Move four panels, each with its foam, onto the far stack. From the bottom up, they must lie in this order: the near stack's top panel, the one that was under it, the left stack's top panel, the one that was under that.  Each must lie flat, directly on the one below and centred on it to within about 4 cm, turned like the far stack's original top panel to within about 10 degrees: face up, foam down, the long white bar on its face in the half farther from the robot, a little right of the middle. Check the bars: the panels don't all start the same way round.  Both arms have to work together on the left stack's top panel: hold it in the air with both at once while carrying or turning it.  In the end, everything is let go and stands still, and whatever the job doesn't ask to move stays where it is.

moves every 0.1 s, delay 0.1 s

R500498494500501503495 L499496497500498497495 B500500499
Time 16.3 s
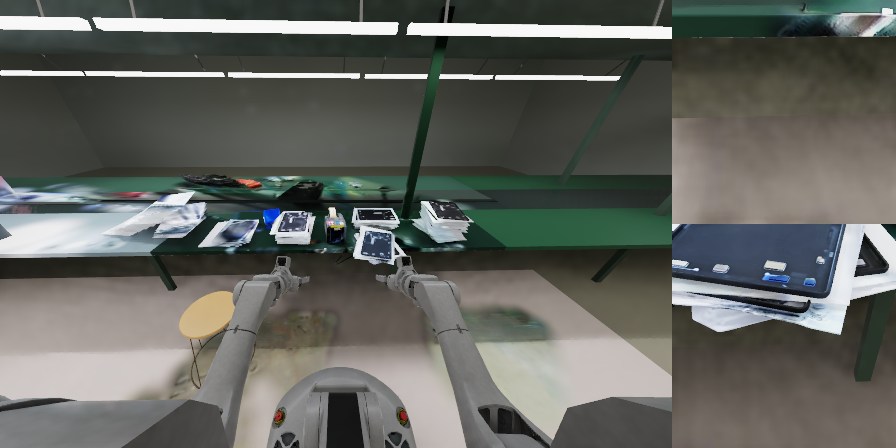C529 R561662413500564577600500500119e550603265 L452663412503565576600499497119e436603266 E500530

R500496489500502505495 L497492495500497494495
R499498487499502506500 L498492494500497494500
R498498486499502506491 L499492494500497494492
R499497485499503507491 L499492493500496494491
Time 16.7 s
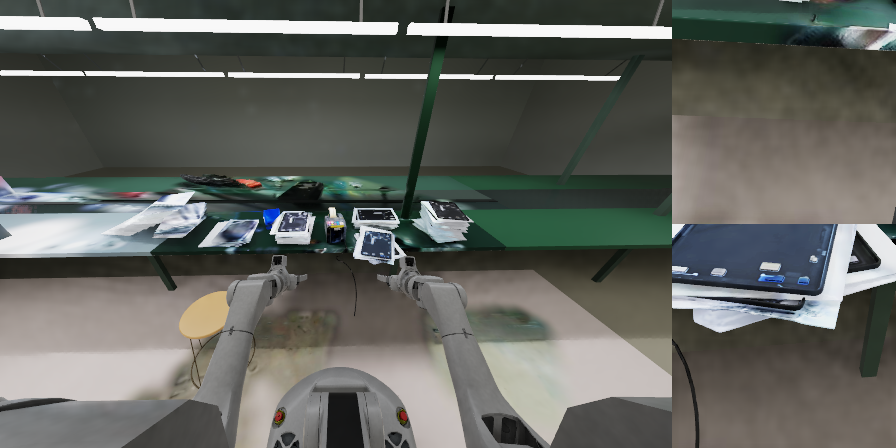C529 R562659409498564577600507497109e548603263 L450659411505564576600491501110e438603264 E500530

R498497483499503507495 L499491493500496493500
R498497483499502507500 L499491493500496493500
R498497484499502507500 L498491493500496493500
R499499487499502506500 L500494494500497495500
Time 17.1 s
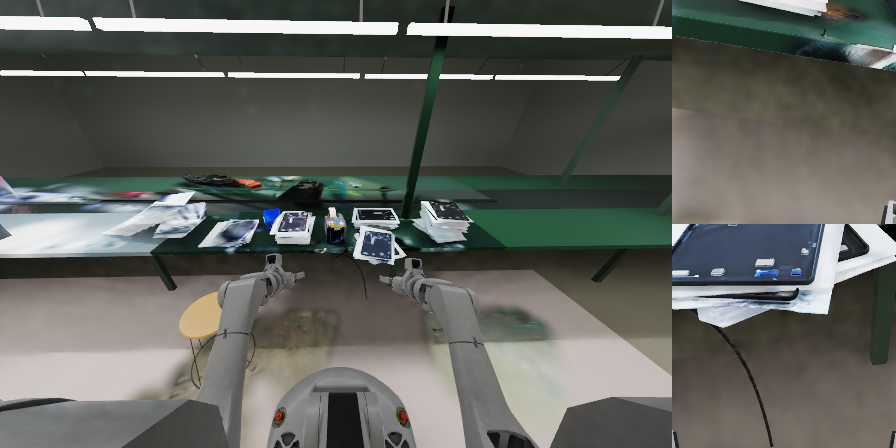C529 R562657403495564577599516493104e546603260 L449655408506564577598482507104e440604262 E500530

R497498487498502506491 L499494494499497495492
R498497485498503506491 L498492494499497493492
R498496485499503507495 L497490494500497493500e501501496
R499497484499503507500e500501491 L499489495501497493500e501501495
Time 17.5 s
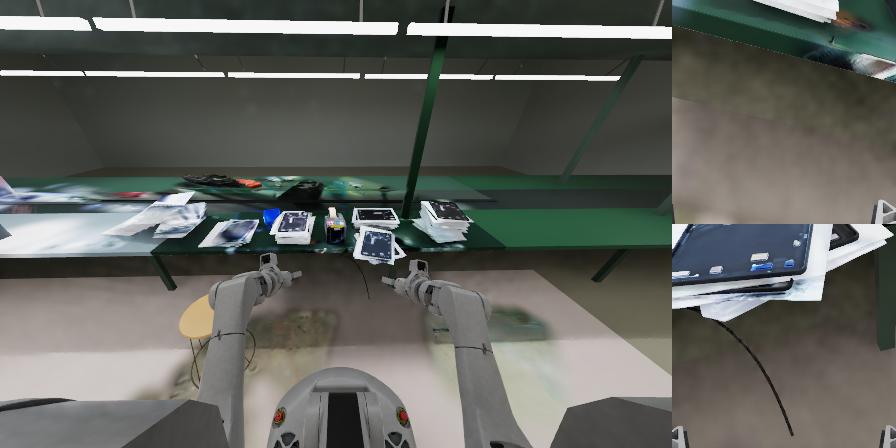C529 R562656399493564576597523489095e545603258 L448652406508563577596474511095e443604260 E500530

R499497484498502507500e502501492 L496491493500496494500
R502499487498502505500 L497494494499497495500
R501498487499502505491 L500493495499497494492
R498497485499503506491 L498490495500496494492
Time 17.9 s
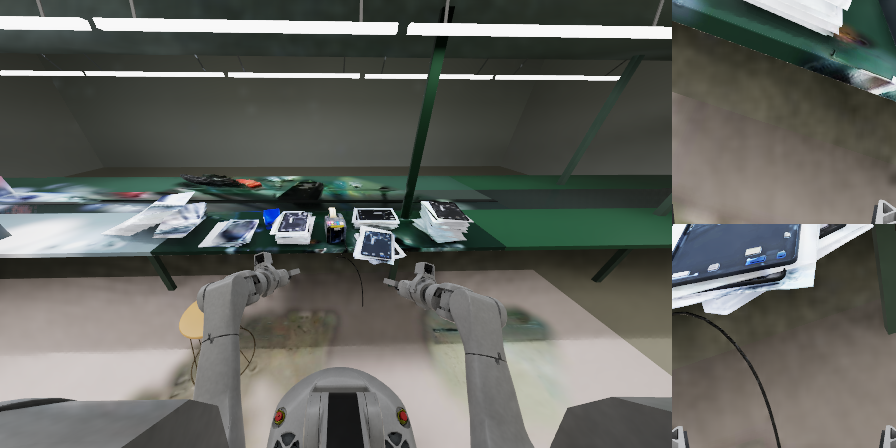C529 R562654394490565576594531486091e544603255 L447649404510563577593467516091e444605259 E500530

R499497484498503507495 L498488495500496493500e500501496
R498496484498503507500e501501495 L499489494500496493500e497500496
R498496484498502507500e503501493 L493492493499496495500
R502499486498502504500 L496494494499498496500
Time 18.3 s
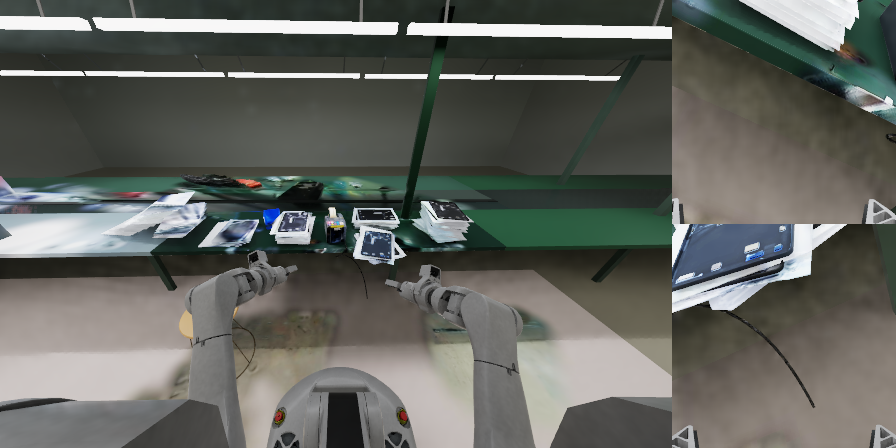C529 R561652389487565575590539482085e542603254 L446645402511562577589459521086e445605258 E500530

R502498487498502505491 L499492495500498495491
R498496486498502506491 L499490495500497493491
R498496485498503507495e500500495 L499489495500496493500e502500499
R497495485498503507500e502501494 L499488496500496493500e500500499
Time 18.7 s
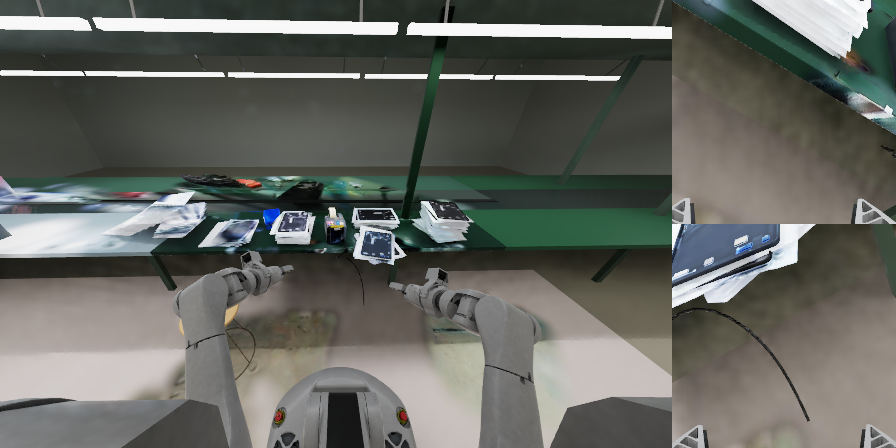C529 R561650384484565574586547478076e542602253 L445641400514562578583451525076e448605258 E500530

R503498483498503506500 L493491494499496494500
R501498488498502504500 L496493495499497495500
R499498488498502505491 L501490497500498495492
R499496486498502506491 L499489496500497494492e498500499
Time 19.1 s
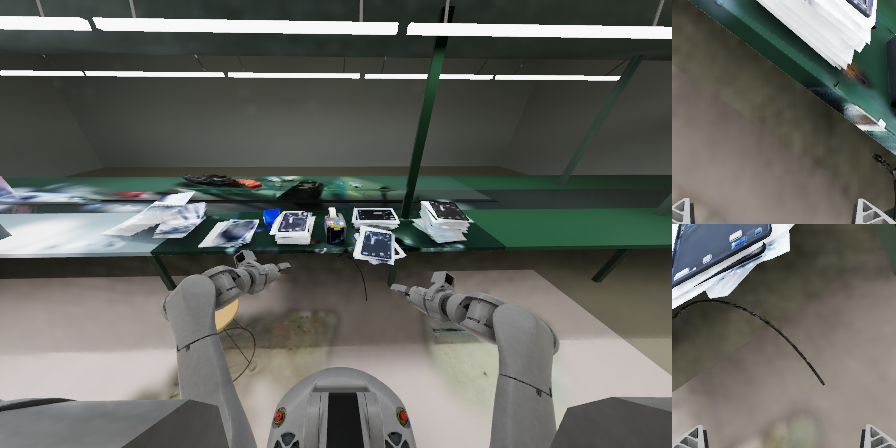C529 R561649379482566573582551474074e542603252 L443639398514562577579446529074e449605258 E500530

R502498483497503505495 L498488495499497493500e493501497
R503499483497503505500 L493492493499496494500
R502497484498503506500 L494493494499496494500
R502499487498502504500 L498492496499497495500e496500498
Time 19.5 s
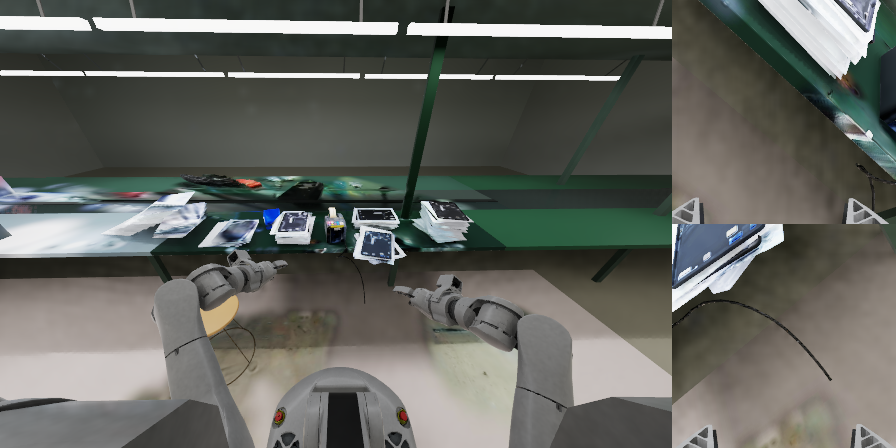C529 R561646374479566572576558470067e545603249 L442635396516561578572439533067e449605258 E500530

R501499487497502504490e507502492 L497493496499498495491e495500499
R501497485497502505490e507502492 L495493495499497495491
R504498484497503505495 L495492494499496494500
R502498485497503506500 L498489495499497493500
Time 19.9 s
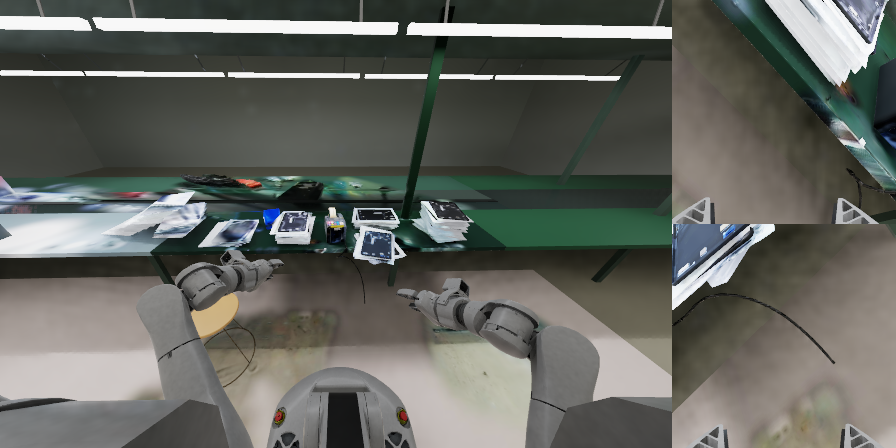C529 R562644368476567571570562465056e547604246 L441631394518560578564433537057e449605258 E500530

R499497485497503506500e505501488 L497489495499497493500e498500500
R500499488498502504500e511501483 L497493497499497496500
R502500486497502504491 L495494496499497496492
R501498485497503505491 L496491495499497494492e455500472
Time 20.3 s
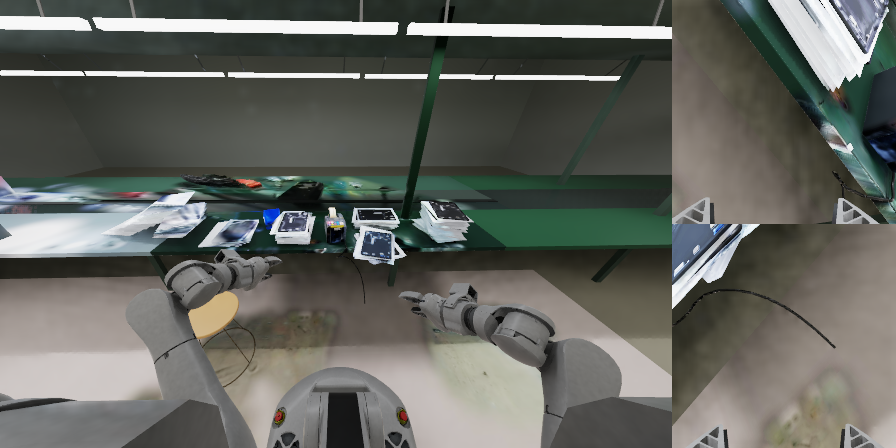C529 R561643363473567569564566461053e550604242 L440628392520560578558429540053e443604256 E500530

R502497485497504506495e516500477 L496490495499496493500e413493456
R501496485497503506500e523500471 L488503486495495494500e414486456
R504499482496503505500 L485504485495495495500
R503500486497502503500 L490499491498497497500
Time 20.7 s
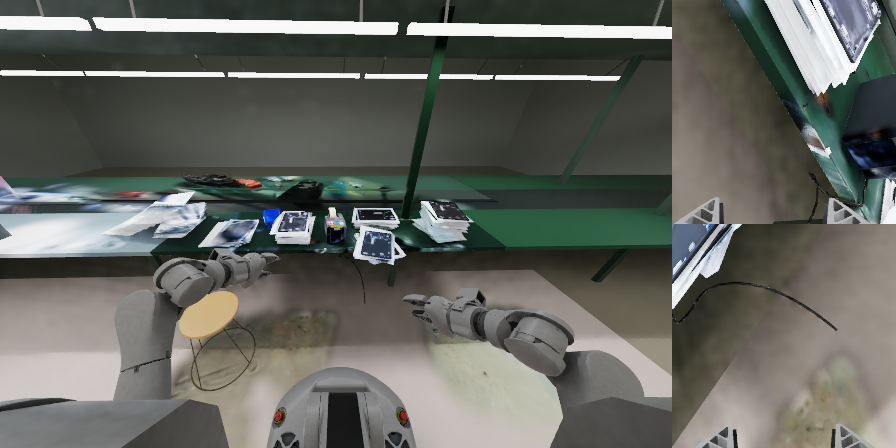C529 R561641358470567568556570456047e555604235 L439623390522559578547424544048e424602246 E500530

R502497488497502503492e521496476 L495496493498497497492
R502494487497503504492e530494470 L497493494498497495492e471486488
R502495484497503504495 L494493493498497495500
R501495484497502505500 L495493493499497494500
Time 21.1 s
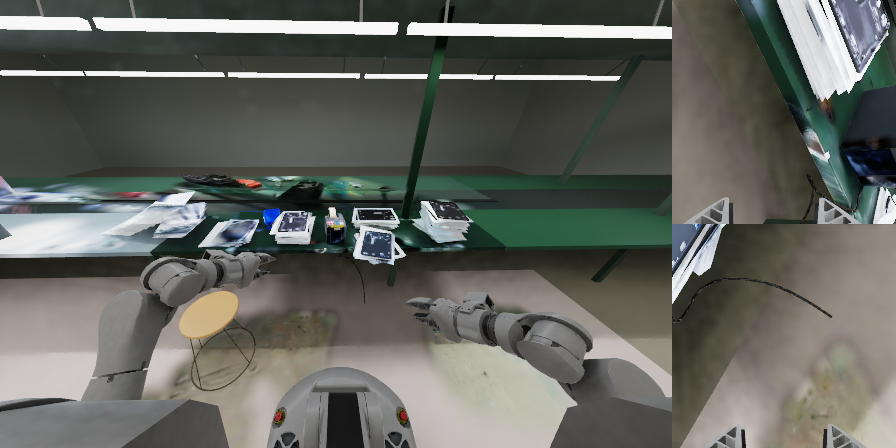C529 R561638353469567567551571452038e563602226 L437620388523559578540422547039e413597242 E500530

R501494485496503505500e527490475 L496493493499497494500
R503495486496503504500e529489475 L495493494498497495500e479486491
R500494487497501503491 L496494495498497496491e477485493
R500494490498501503491 L498496496499498497491
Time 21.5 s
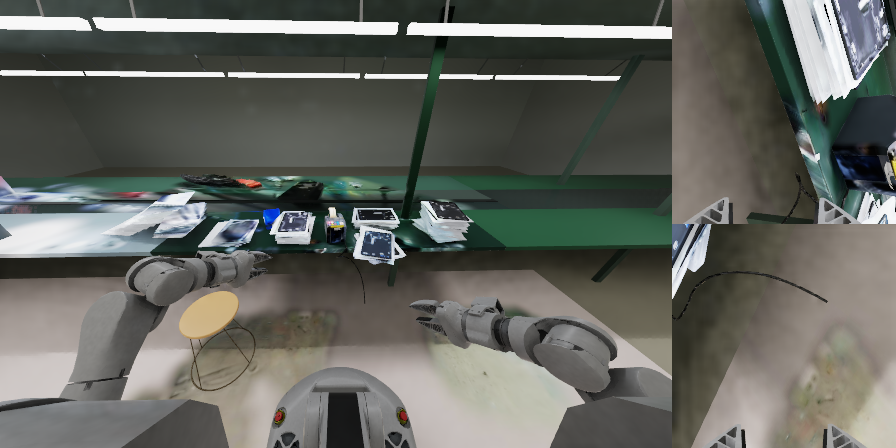C529 R561635348466568565544573447034e571599218 L436617386524558578532420550035e407593239 E500530

R502494492498502502495e520490485 L499497496499499497500
R502494493e524488483 L499496497499499497500e484487495
R499496492498500501500 L498496497499499497500e479483494
R498496493498500502500 L498498496499499498500
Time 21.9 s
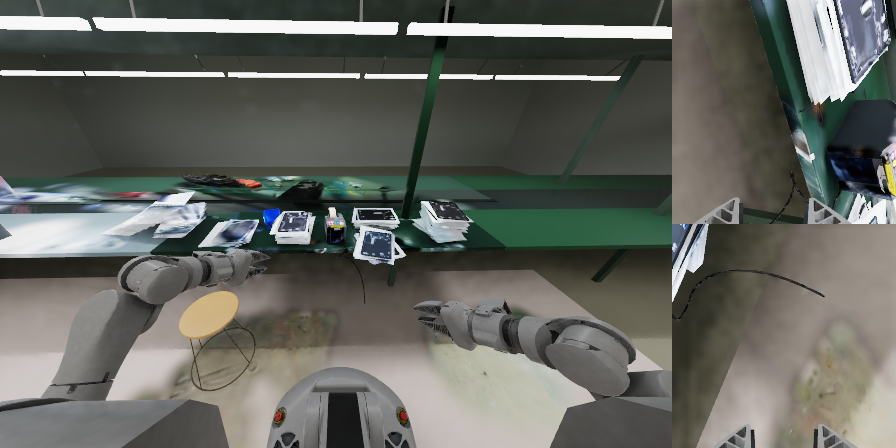C529 R562633346466568565542573445029e577596214 L435615385525558578527419552029e403590238 E500530

R501496494499501502500e519488488 L499498497
R501496495e524485485 L499497498500499498500e484485496
R501498494498501501500 L499497498e480480495
R500497495 L499500497499499499500
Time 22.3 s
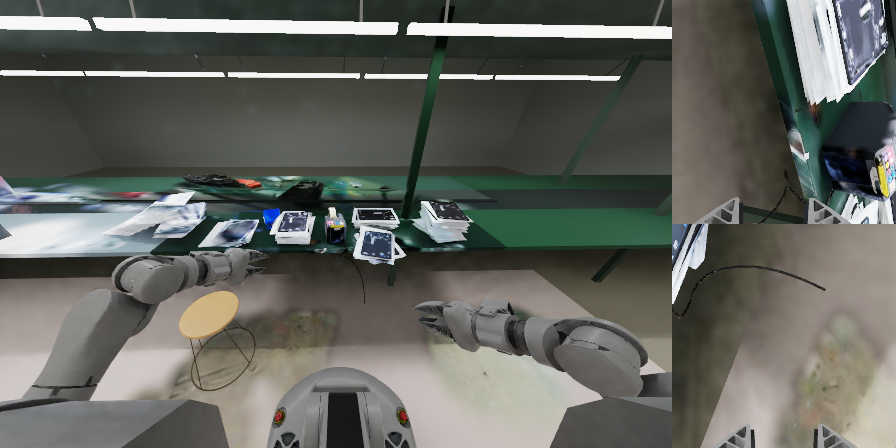C529 R561631344465568564539573444029e584591210 L435614384526557578524418552029e398585236 E500530

R501497496e520486491 L501499497
R500497496499501501500e525482489 L501499497499499498500e485484498
R500498494 L500499497e481478498
R500497495499500501500 L499500497499500499500
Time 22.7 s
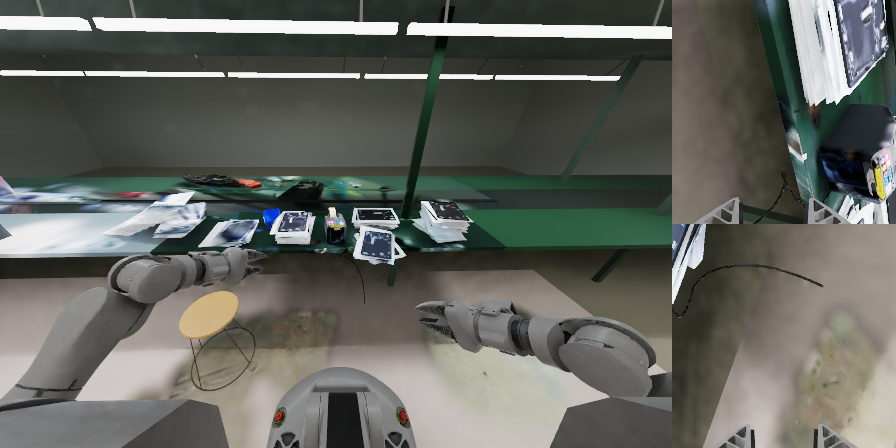C529 R561629343465568564537573442029e590587207 L434613384526557578521418553029e393580235 E500530

R500496496499500502500e519484493 L501499497
R501497496e524480492 L499498498500499498500e488483499
R501499494498501501500 L500498498e484478499
R500498494 L499500497499499500500
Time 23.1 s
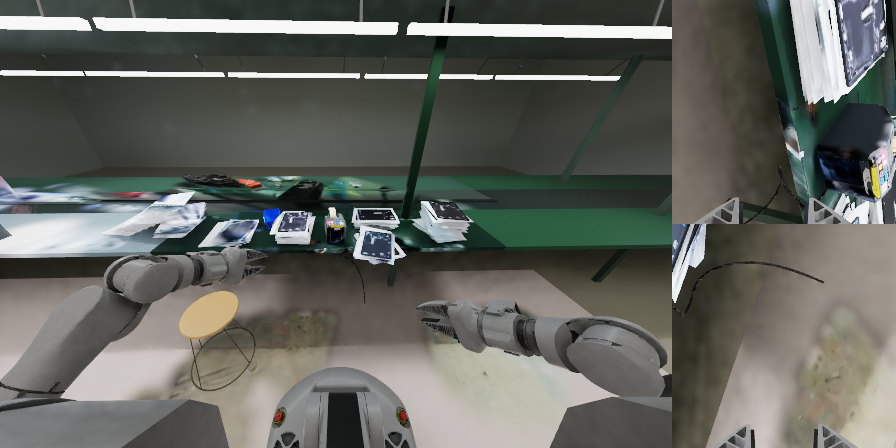C529 R561628342464568564535573442029e596582205 L434612383527557578519418554029e389575234 E500530

R500498497e512488496
Re512489497 Le496494501
R500501498 Le496495501
hold
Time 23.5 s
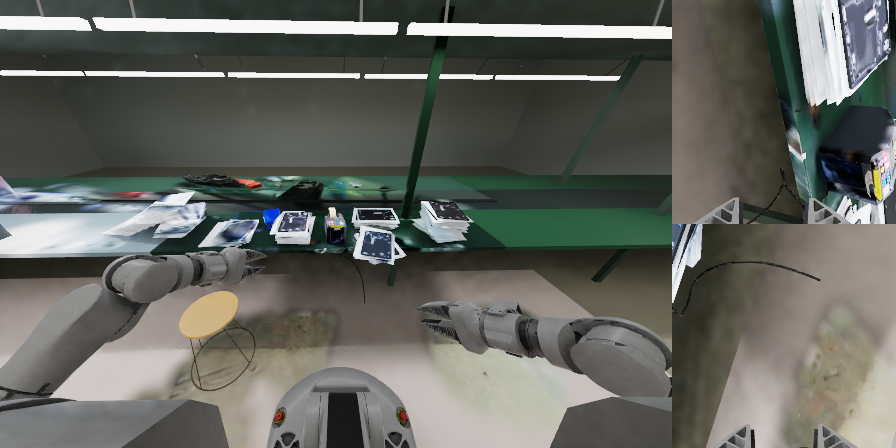C529 R562628341464569563535573441029e598580204 L434612383526557577519418554029e387572234 E500530

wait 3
B505499500
B510499500
B515499500
B519499501
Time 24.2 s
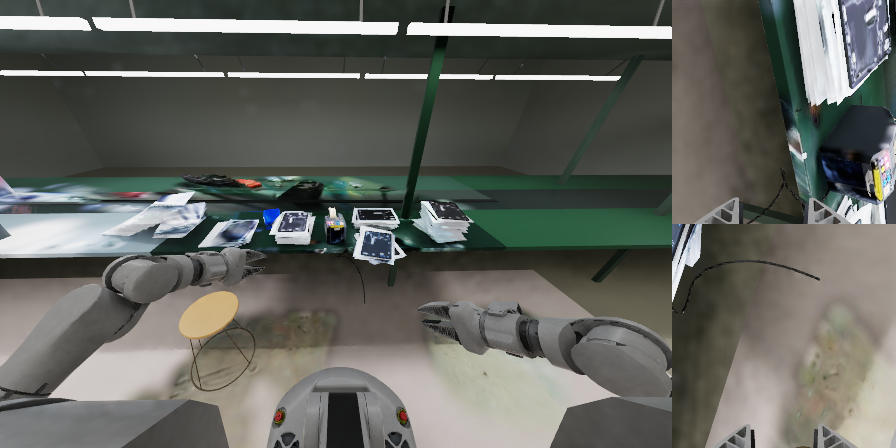C529 R561627342464569563535573441029e598579205 L434612383526557578519418554029e387571235 E500530

B521499501
B521498501
B522498501
B521498500
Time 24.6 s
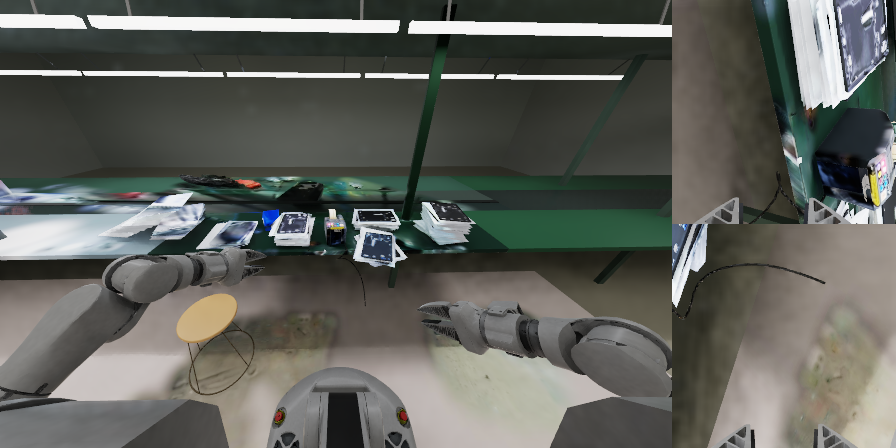C529 R564628340463569563536573441029e603580204 L436613380525557578518418554029e390572231 E500530

B522498500
B522498501
B522498501
B522498501
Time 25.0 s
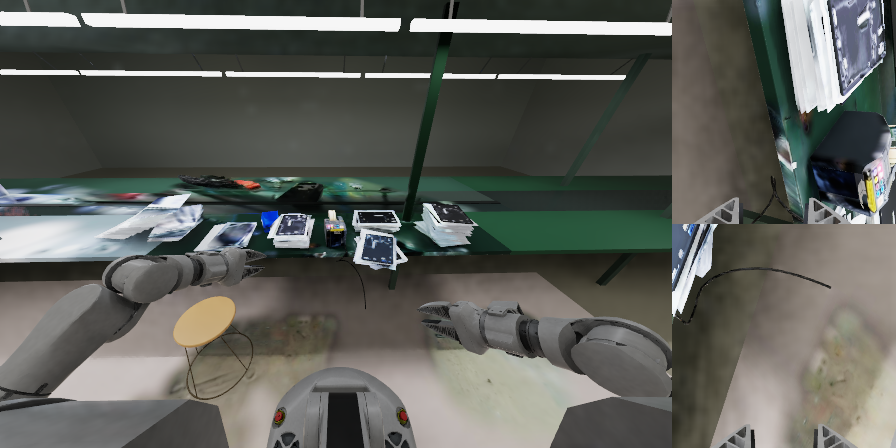C530 R564629341464569563535573441029e602581203 L437613382526557578519418554029e390572233 E500530

B522498500
B522498500
B522498500
B521498501
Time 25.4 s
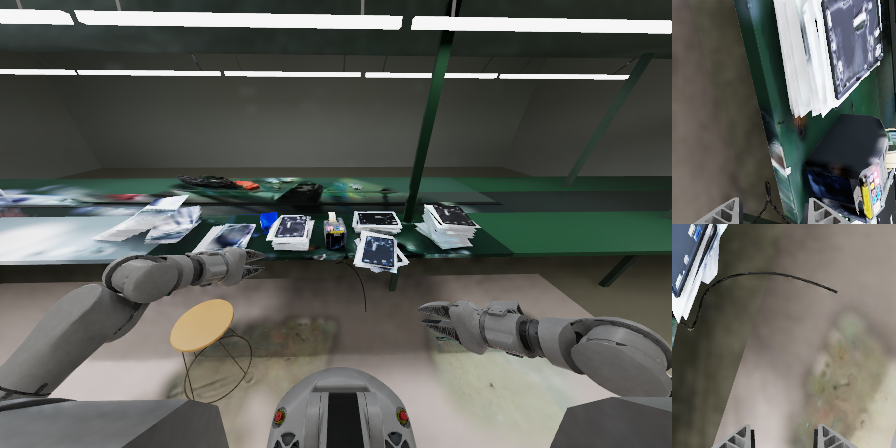C530 R562627340463569563535573441029e600579203 L435612380526557578518418554029e388571231 E500530

B521498501
B521498501
B522498501
B522498501
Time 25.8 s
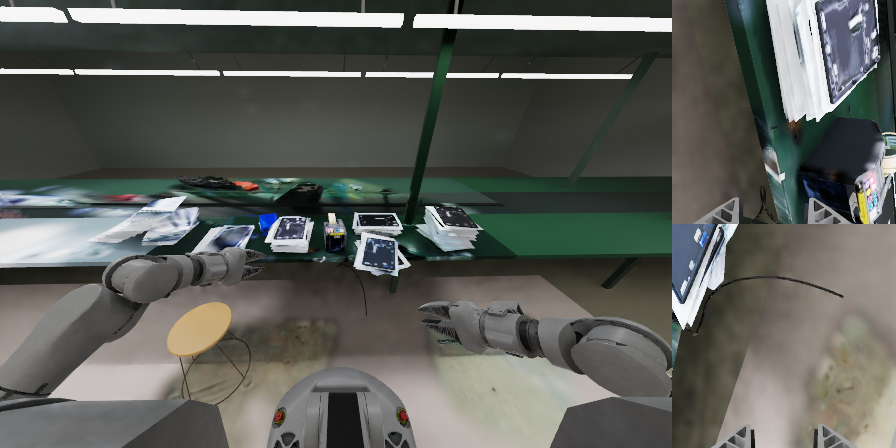C530 R563629339463569563535573441029e600581202 L435614380526557578519418554029e388573231 E500530

B522498501
B522498501
B522498501
B522498501
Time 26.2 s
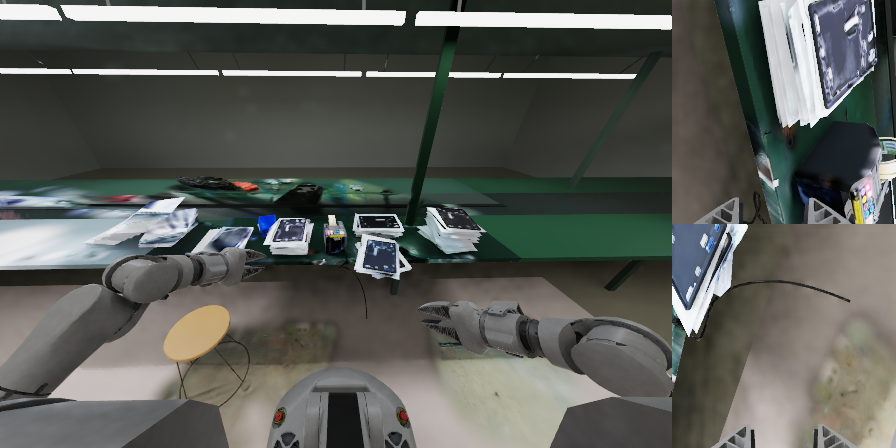C530 R565628339464569563534573441029e602580202 L438613381527557577519418554029e390572233 E500530

B522497501
B522497501
B521497501
B521498501
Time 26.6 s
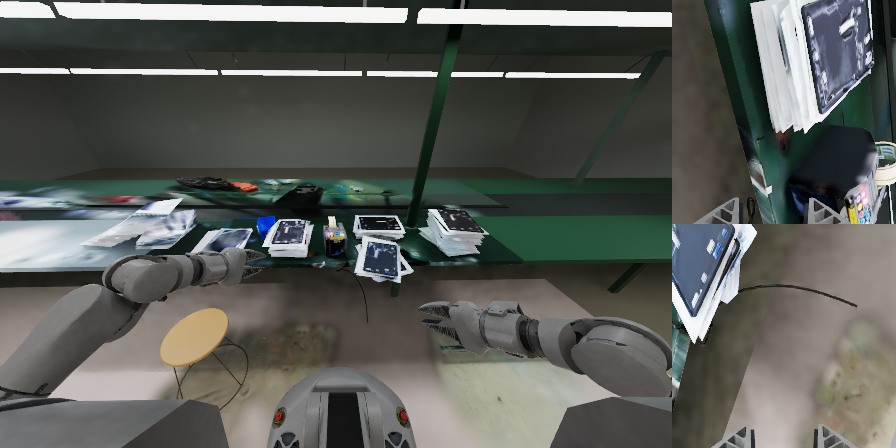C531 R569629341463569562536573442029e609581204 L441613380525557578518418554029e397572230 E500530

B521498501
B522498501
B522498501
B522498501
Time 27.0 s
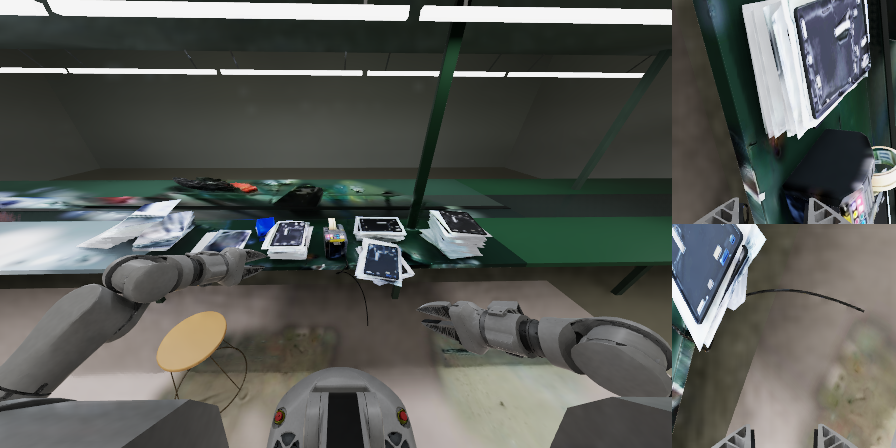C530 R566632341464569563535573441029e603584204 L439617382526557578519418554029e391576234 E500530

B522498501
B522498501
B522498501
B522498501
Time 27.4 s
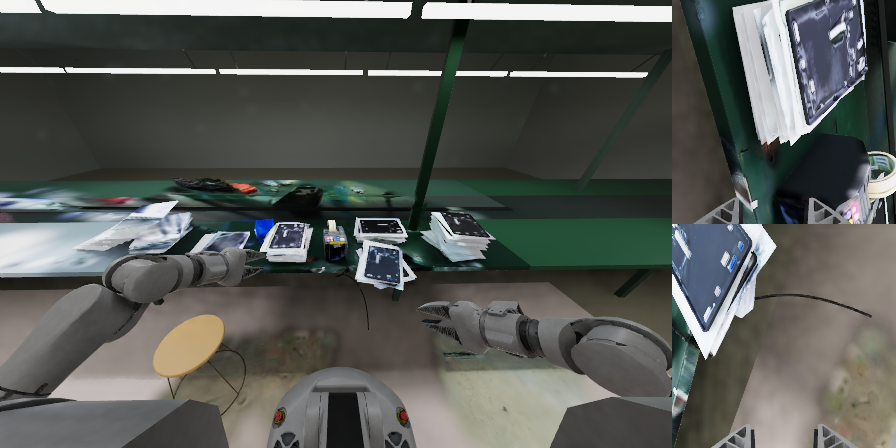C530 R563632340463569563535573441029e601584202 L435617380526557578519418554029e389576231 E500530

B522498501
B522498502
B521498502
B521498501
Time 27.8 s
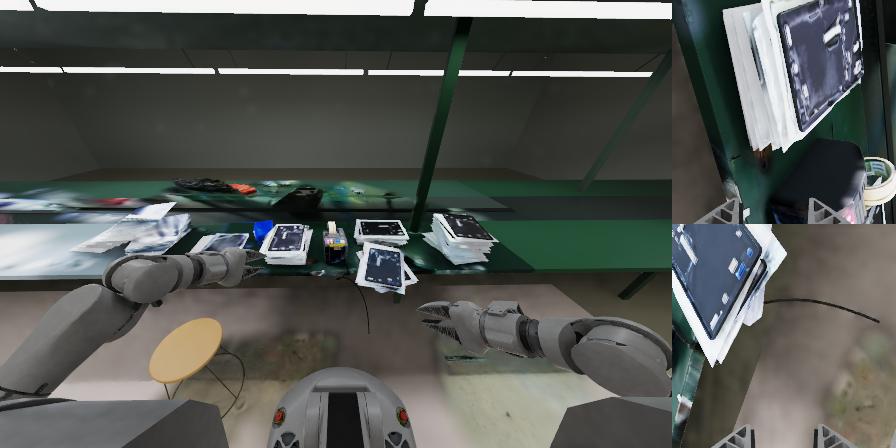C530 R562628340464569563535573441029e599580202 L435613380526557578519418554029e387572232 E500530

B521498501
B521498501
B522498501
B522498501
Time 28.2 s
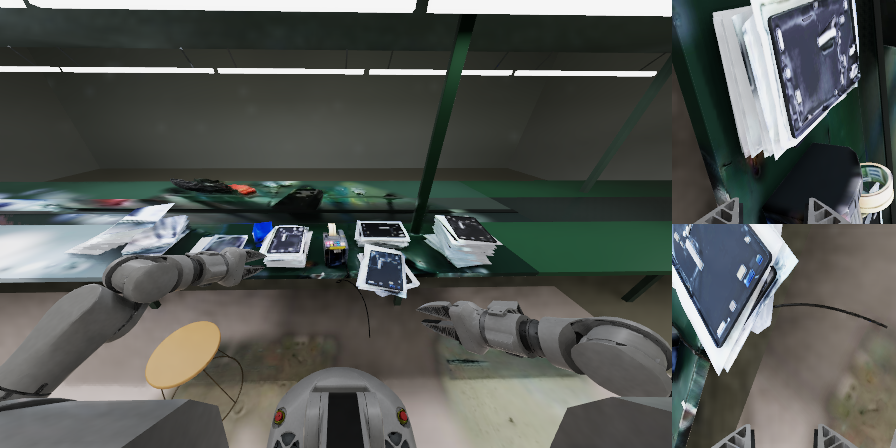C530 R564626338464569563535573441029e601578200 L437611379526557578519418554029e389570231 E500530

B522498501
B522498501
B522497501
B522497501
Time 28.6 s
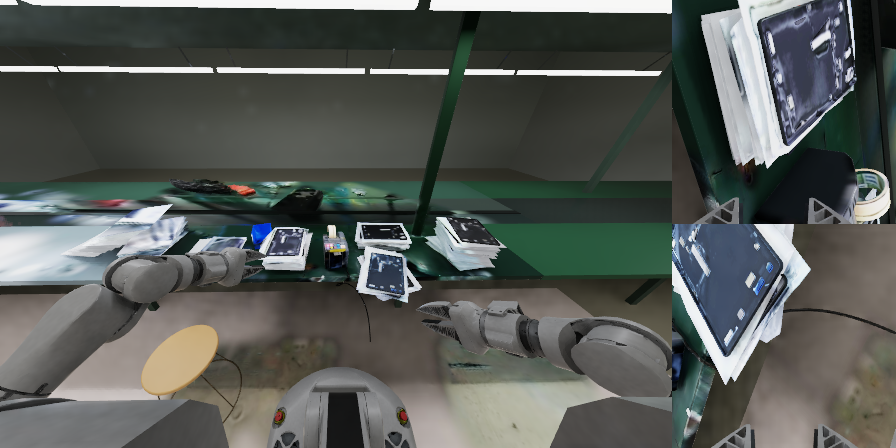C530 R564629339464569563535573441029e602581202 L437613380526557578519418554029e390572231 E500530

B522497501
B522498501
B521498501
B521498501
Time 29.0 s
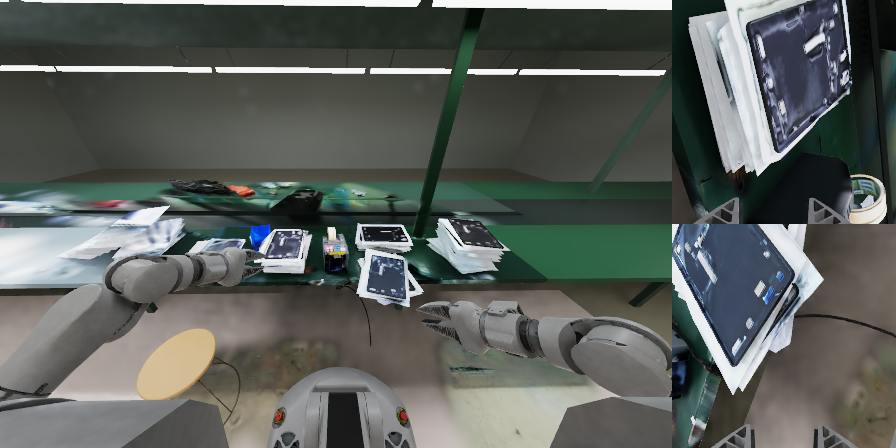C530 R563627341464569563535573441029e600579203 L436612382526557578519418554029e389571233 E500530

B521498501
B521498501
B522498501
B522498501
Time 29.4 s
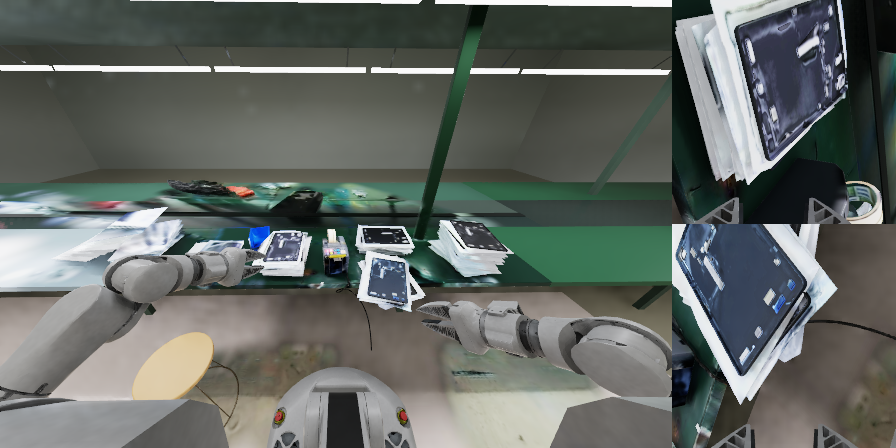C530 R564626339464569563535573441029e602578202 L437611380526557578519418554029e390570231 E500530

B522498502
B522498502
B522498501
B522498501
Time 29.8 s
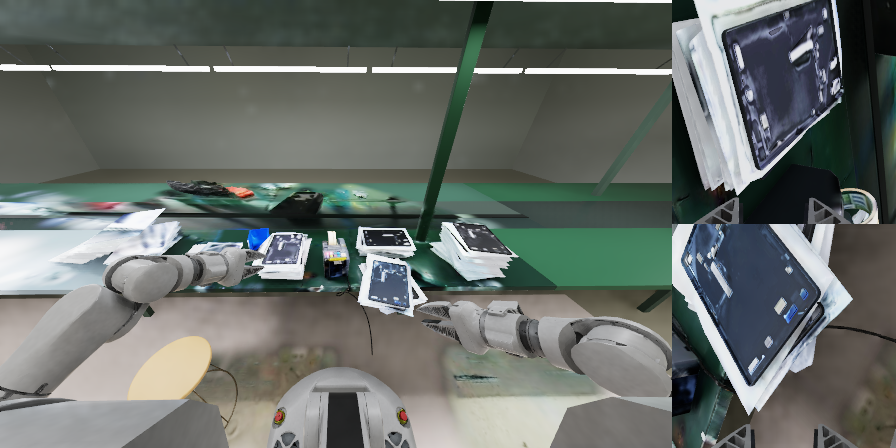C529 R568622340463569563535573441029e607574203 L441607380526557578518418554029e394566231 E500530

B522498501
B522498501
B521498501
B521498501
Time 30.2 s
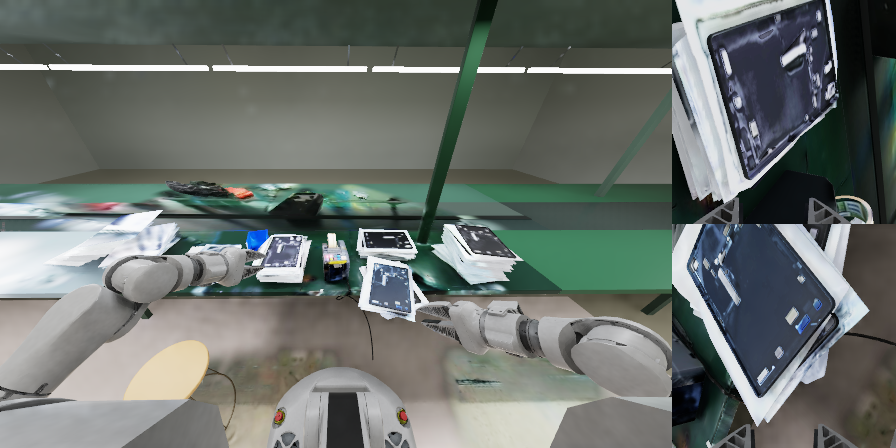C530 R563625341464569563535573441029e600577204 L435610382526557578519418554029e388569233 E500530

B521498501
B522498501
B522497501
B522497501
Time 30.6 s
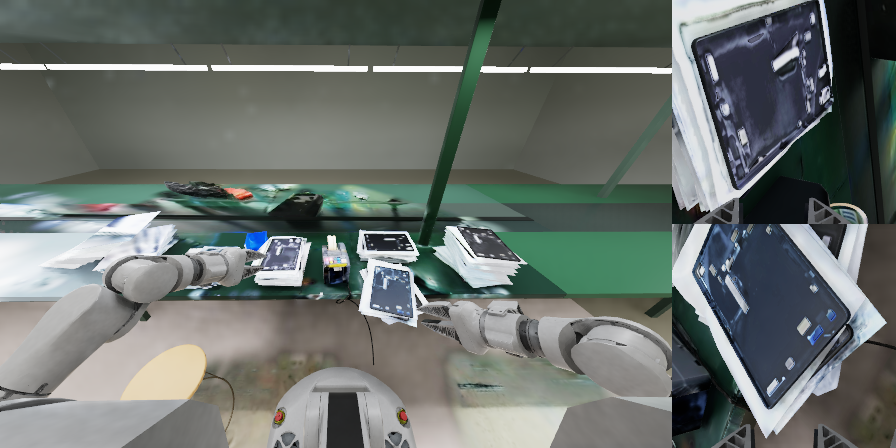C530 R565630339463569563535573441029e604582202 L437614379526557578518418554029e391573230 E500530

B522497501
B522498501
B522498501
B522498501
